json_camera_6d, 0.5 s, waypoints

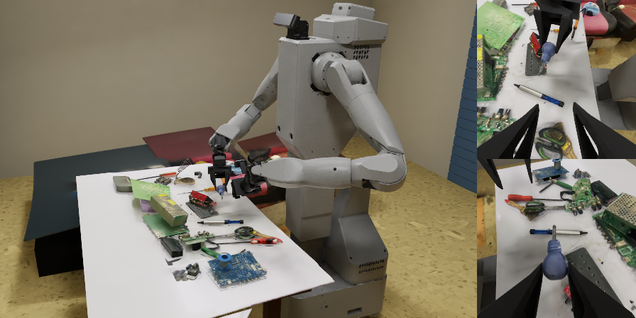R -75 123 1941, 7 88 -47, -100 4 -6, 37. L 5 133 1793, -30 40 87, 91 -15 38, 50. Camera 888, 0 -94 -34
{"right": {"position": [-0.075, 0.123, 1.941], "rotation": [0.032, -0.477, -0.878, -0.997, 0.044, -0.060], "gripper": 0.037}, "left": {"position": [0.005, 0.133, 1.793], "rotation": [-0.276, -0.907, 0.319, 0.914, -0.145, 0.378], "gripper": 0.050}}

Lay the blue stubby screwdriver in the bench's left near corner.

{"right": {"position": [-0.031, 0.110, 1.926], "rotation": [0.225, -0.479, -0.848, -0.939, 0.125, -0.320], "gripper": 0.024}, "left": {"position": [-0.005, 0.107, 1.847], "rotation": [-0.223, -0.917, 0.332, 0.939, -0.111, 0.324], "gripper": 0.046}}
